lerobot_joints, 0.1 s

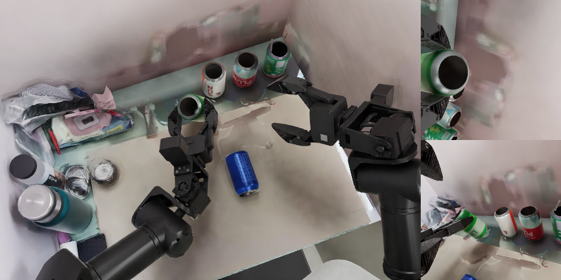R joints 1 -9 -12 -129 -136 12 -77, 468 -165 278, 64 54 -54, -64 0 -77, 86. L joints -48 24 -94 -81 74 -31 41, 584 -29 144, 93 -30 -23, -22 -92 31, 62. Camera 206 55 1023, 29 -10 -95, -33 -95 0
{"right_j1.pos": 1.4, "right_j2.pos": -8.5, "right_j3.pos": -12.2, "right_j4.pos": -128.7, "right_j5.pos": -136.4, "right_j6.pos": 12.0, "right_j7.pos": -77.0, "right_grip.pos": 94, "left_j1.pos": -48.4, "left_j2.pos": 24.1, "left_j3.pos": -94.0, "left_j4.pos": -81.0, "left_j5.pos": 74.5, "left_j6.pos": -30.9, "left_j7.pos": 40.8, "left_grip.pos": 67}

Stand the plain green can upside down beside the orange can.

{"right_j1.pos": 1.4, "right_j2.pos": -8.5, "right_j3.pos": -12.2, "right_j4.pos": -128.8, "right_j5.pos": -136.4, "right_j6.pos": 12.0, "right_j7.pos": -77.0, "right_grip.pos": 93, "left_j1.pos": -53.8, "left_j2.pos": 24.8, "left_j3.pos": -95.2, "left_j4.pos": -81.8, "left_j5.pos": 77.6, "left_j6.pos": -20.4, "left_j7.pos": 43.1, "left_grip.pos": 48}
